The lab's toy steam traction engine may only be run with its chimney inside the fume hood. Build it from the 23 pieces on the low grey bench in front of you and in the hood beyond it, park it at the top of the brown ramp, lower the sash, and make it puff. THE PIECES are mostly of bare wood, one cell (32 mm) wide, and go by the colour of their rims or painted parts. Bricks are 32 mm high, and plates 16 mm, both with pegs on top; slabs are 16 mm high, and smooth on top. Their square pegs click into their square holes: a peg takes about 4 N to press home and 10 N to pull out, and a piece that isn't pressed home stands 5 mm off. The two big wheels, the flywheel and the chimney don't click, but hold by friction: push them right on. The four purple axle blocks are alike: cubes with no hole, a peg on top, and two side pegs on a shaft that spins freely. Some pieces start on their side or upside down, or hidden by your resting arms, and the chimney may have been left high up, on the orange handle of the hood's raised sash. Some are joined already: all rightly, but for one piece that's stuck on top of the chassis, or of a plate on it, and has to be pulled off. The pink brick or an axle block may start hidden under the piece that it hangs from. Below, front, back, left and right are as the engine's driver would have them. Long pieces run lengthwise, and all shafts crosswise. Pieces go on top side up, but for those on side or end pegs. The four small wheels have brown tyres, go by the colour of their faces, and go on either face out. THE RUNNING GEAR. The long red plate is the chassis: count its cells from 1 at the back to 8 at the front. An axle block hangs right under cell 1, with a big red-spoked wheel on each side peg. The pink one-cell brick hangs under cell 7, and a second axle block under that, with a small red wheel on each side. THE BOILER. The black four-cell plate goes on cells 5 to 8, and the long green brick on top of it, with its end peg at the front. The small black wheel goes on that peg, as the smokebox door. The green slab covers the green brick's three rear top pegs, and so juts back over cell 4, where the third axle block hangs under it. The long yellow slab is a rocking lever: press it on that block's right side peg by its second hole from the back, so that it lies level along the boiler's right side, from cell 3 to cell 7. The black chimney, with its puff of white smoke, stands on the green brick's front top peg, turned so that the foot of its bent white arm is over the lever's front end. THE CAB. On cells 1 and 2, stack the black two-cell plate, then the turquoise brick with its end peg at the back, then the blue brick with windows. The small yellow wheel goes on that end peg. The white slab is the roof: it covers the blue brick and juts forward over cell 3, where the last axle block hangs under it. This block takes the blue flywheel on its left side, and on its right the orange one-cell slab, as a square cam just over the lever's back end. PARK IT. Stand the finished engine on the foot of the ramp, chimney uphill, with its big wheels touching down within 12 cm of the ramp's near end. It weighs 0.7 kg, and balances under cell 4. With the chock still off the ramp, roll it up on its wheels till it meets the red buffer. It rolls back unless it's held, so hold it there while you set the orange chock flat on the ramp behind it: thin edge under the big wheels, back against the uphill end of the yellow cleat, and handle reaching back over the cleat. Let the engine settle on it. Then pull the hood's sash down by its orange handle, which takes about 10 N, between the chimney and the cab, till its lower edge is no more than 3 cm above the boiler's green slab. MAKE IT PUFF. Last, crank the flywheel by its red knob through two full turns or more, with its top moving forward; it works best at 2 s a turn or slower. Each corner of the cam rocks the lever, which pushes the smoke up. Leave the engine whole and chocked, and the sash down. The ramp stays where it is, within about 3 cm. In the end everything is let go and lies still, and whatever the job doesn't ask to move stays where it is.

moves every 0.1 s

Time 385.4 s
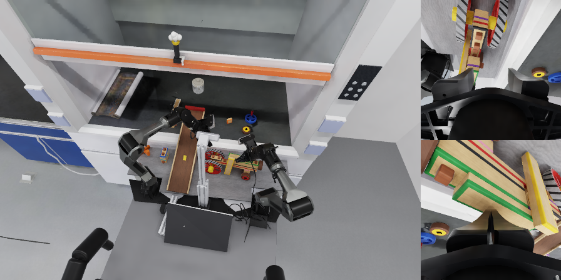C554 R546752403475588540411495455000 L503740418555583496497506600053

R501502498
R501502498
R500502498
R500502498
R500501498
R500494500 L502512495501506499474
R500487502500500500500 L504524489502513498474
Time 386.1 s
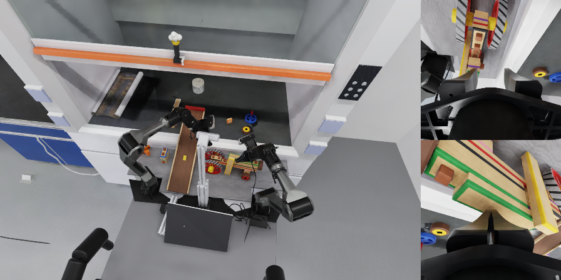C554 R546752402475588540411495455000 L503742418555583495501505600035

R500480502 L505534486502517497487
R500472504 L505538484502517497500
R496477501504494503500 L502533485500513498500
R493486496505487505500 L499529486499509500500
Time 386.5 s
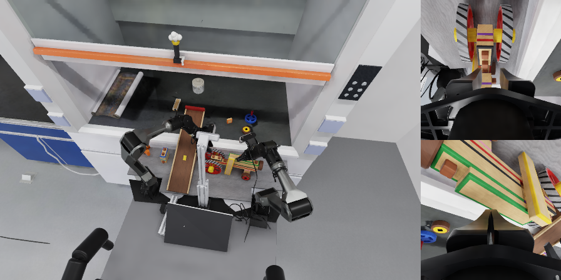C554 R546748401474589537412494453000 L503753414555583487519502598028

R489490494508481507500 L499518490498505500500
R486490493510479508500 L500510492
R484487495514480509500 L501504494
R483484497515482509500 L500503495
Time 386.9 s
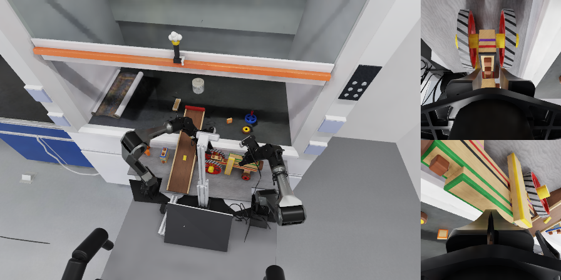C554 R544748398460583537424492435000 L503756413555583486522502598028

R483483500517483509500 L500502494
R483483501518484509500 L500502494
R485490499513488508500 L500502495
R487495497508492507500 L500502496
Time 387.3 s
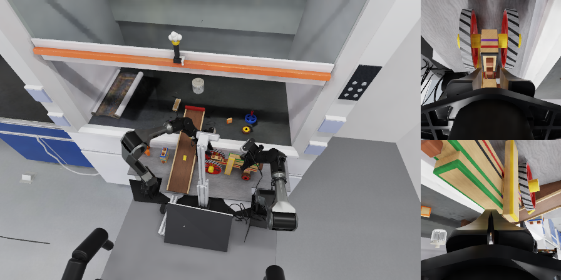C554 R541747398449575543435499424000 L503756412555582485522504598028

R489498497504495506500 L500501498
R491497497502497505500
R491496498501498505500
R492496498500499505500
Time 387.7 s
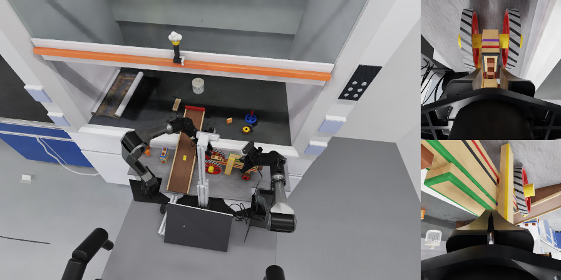C554 R540750396447574541437498422000 L503756412555582484522504598028

R492497498500499505500
R492497498500499505500
R492494500500499505500
R493491502501499505500
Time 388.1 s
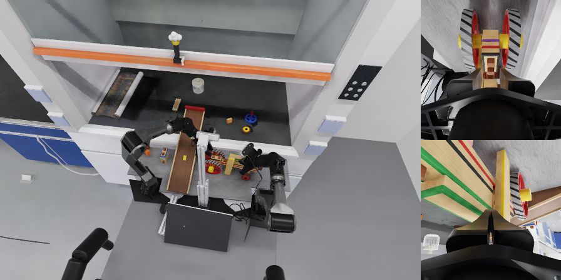C554 R540752395447575539437497422000 L503756412555582484522504598028

R493489503502499505500
R492489502502499505500
R492489501501499505500
R492489501501499505500
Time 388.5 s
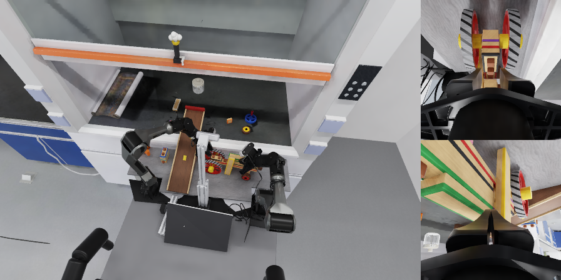C554 R540751395446574540438496422000 L503756412555582484522504598028

R493491501501499504500
R496493502
R498495501
R499497500
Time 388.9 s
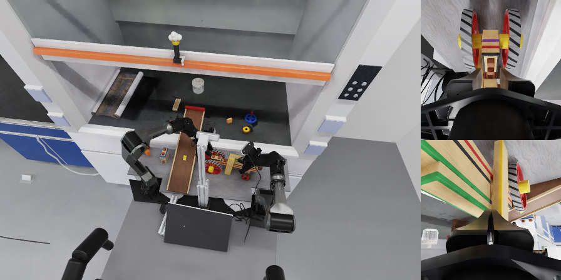C554 R538750395443572540438495422000 L503756412555582484522504598028

hold
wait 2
L503504499
L507508497
L509512497
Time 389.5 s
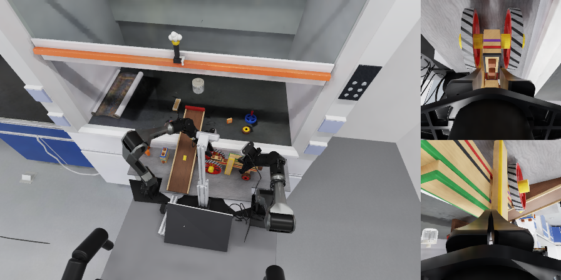C554 R538749395443572540438495421000 L504758411554582483523505597028

L510514498
R498502501 L508513500
R496504502 L507510500
R494505502 L506508501
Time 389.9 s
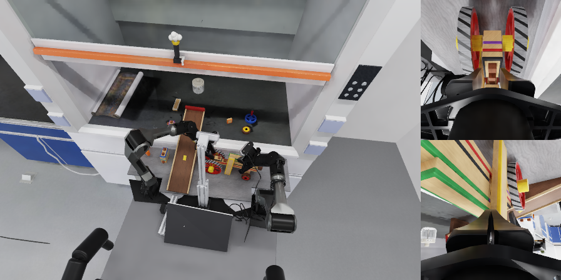C554 R537749395443571540439496421000 L507762410554582483523505597028

R494507503 L505506500
R493507504 L502504501501499500472
R493505504 L501502501501499500472
R493503505 L500501501501499500486
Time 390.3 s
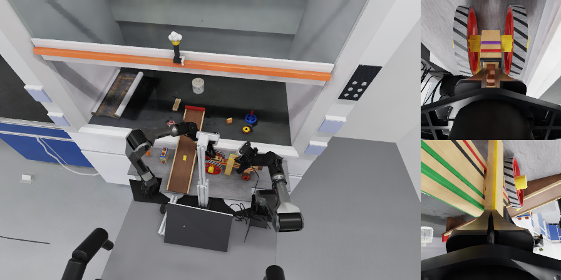C554 R534750395441571539440494420000 L508763410554582483522505597012

R494501506 L499501501500499500488
R493500507 L499501501501499500488
R494500507 L499501501501500500488
R497500507502503499500
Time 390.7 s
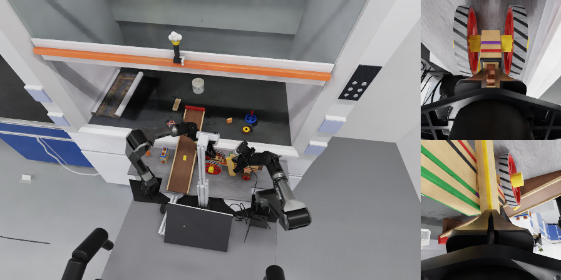C554 R531749396441572538440492421000 L508763410554582483522505597012

R498500508502503499500
R497499508503502498500
R496500508503502498500
R496500508503502498500
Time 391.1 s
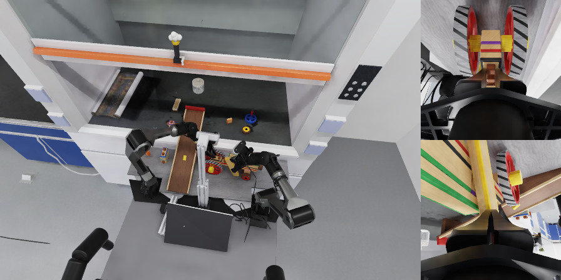C554 R528750396441572538439492421000 L508763410555582484522505597012

R498499509503502498500
R499499509504502498500
R501498509504502498500
R502498509504502498500
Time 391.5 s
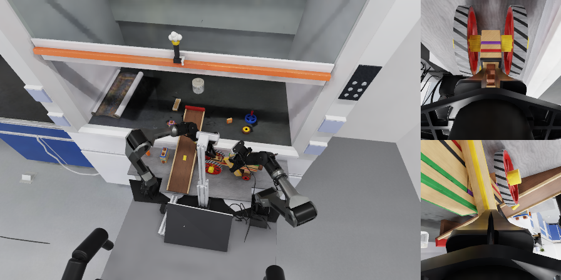C554 R527750396441572537439491421000 L508763410555582484522505597012

R503498508504501498500
R503498508505501498500
R503498508505501498500
R503498508505501498500
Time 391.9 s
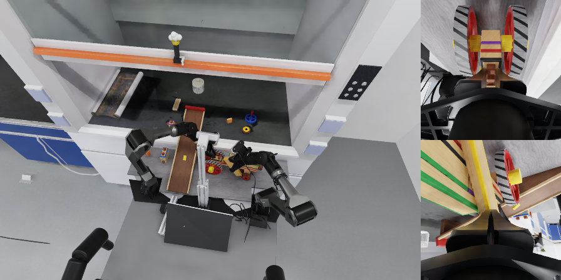C554 R527750397442572538439492421000 L508763410555582484522505597012

R503498506504501499500
R502499504
R501500502
hold
